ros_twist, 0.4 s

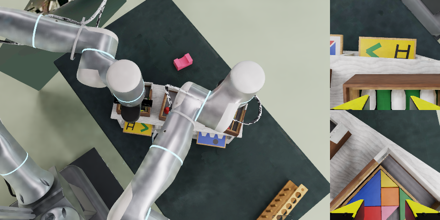R 781 -130 243, 4 12 -99, 98 -19 2, 40. L 507 77 234, 4 3 -100, -74 67 -1, 35. Camera 362 -313 1533, 17 23 -96, 81 -59 0

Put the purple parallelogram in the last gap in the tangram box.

right_twist: {linear: {x: -0.128, y: -0.029, z: 0.084}, angular: {x: 1.17, y: -0.32, z: -0.14}}
right_gripper: {position: 0.040}
left_twist: {linear: {x: -0.095, y: -0.246, z: -0.084}, angular: {x: 0.18, y: -0.23, z: -0.30}}
left_gripper: {position: 0.036}
